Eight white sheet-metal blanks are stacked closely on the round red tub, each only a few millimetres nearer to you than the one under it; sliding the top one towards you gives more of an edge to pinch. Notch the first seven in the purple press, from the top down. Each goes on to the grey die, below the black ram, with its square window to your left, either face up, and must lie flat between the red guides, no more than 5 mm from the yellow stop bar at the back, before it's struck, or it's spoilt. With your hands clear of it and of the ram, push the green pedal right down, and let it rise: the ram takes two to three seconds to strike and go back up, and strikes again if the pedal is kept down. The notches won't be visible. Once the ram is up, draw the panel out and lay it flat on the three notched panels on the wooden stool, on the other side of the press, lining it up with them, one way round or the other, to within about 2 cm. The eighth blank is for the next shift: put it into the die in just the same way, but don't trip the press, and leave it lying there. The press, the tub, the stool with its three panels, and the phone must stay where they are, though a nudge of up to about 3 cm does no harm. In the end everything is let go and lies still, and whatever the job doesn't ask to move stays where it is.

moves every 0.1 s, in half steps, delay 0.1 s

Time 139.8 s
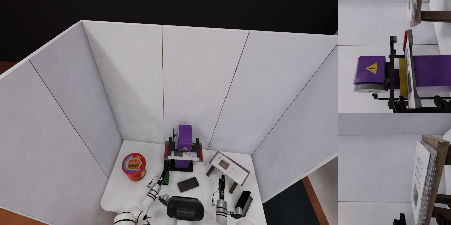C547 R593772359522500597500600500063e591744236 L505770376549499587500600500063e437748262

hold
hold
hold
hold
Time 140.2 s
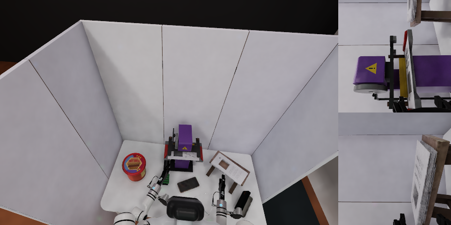C547 R593772359522500597500600500063e591744236 L505770376549499587500600500063e437748262

done
